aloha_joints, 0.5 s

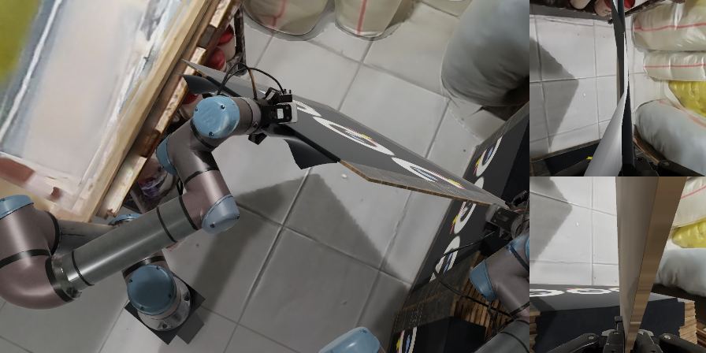R joints 71 -81 97 -135 -68 65, 688 -283 829, 53 21 -82, 81 16 57, 6. L joints 63 -115 105 -113 -78 60, 470 272 986, 58 -7 -81, 81 15 56, 6. Camera -40 -90 2234, 28 22 -93, 62 -79 0
[1.107, -2.013, 1.831, -1.980, -1.363, 1.051, 0.07, 1.241, -1.407, 1.700, -2.350, -1.178, 1.128, 0.07]

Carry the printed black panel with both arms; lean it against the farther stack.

[1.094, -2.003, 1.779, -1.948, -1.359, 1.043, 0.00, 1.234, -1.415, 1.667, -2.305, -1.171, 1.121, 0.00]
